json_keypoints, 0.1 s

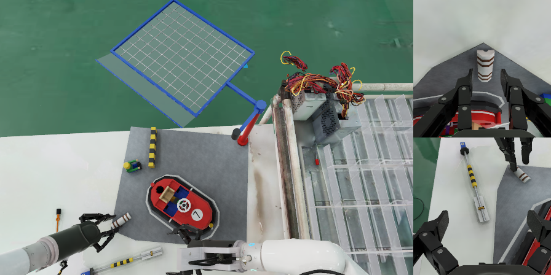R 380 106 124, -4 80 -61, 100 5 1, 98. L 460 291 31, 31 -38 -87, 79 61 1, 36. Camera 447 23 918, 34 -3 -94, 3 -100 4
{"right": {"points": [384.2, 10.5, 196.2, 320.8, 102.9, 123.1, 439.0, 109.0, 124.1]}, "left": {"points": [422.9, 337.1, 135.3, 482.1, 308.2, 31.1, 437.4, 273.7, 30.5]}}

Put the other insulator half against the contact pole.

{"right": {"points": [384.3, 10.6, 196.2, 320.8, 103.0, 123.1, 439.1, 109.0, 123.9]}, "left": {"points": [428.2, 329.1, 125.9, 487.0, 299.4, 21.9, 443.1, 265.5, 21.5]}}
